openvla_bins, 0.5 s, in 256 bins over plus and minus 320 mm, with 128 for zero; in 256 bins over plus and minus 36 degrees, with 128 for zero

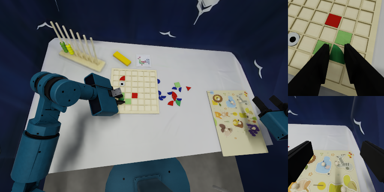R 481 16 550, -14 -73 67, 99 -5 16, 72. L -101 14 589, 44 14 89, 33 89 -31, 22. Camera 583, 12 -37 -92

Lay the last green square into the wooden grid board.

128 128 128 128 128 128 255 127 128 129 128 127 128 115
